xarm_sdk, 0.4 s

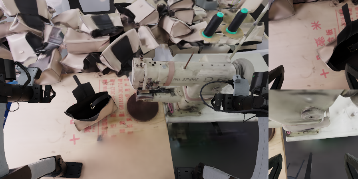R 276 -384 297, 45 0 -89, 0 -100 0, 98. L 272 385 297, 45 -2 -89, 2 -100 3, 98. Camera -1 -2 867, 48 0 -87, 5 -100 3
right.set_servo_cartesian([276.1, -383.8, 296.8, 179.7, -27.0, -0.1])
right.set_gripper_position(850)
left.set_servo_cartesian([271.7, 385.1, 296.6, 178.1, -26.5, 1.9])
left.set_gripper_position(850)

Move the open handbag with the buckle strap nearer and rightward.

left.set_servo_cartesian([261.4, 368.0, 274.2, 177.2, -23.5, 12.6])
left.set_gripper_position(522)
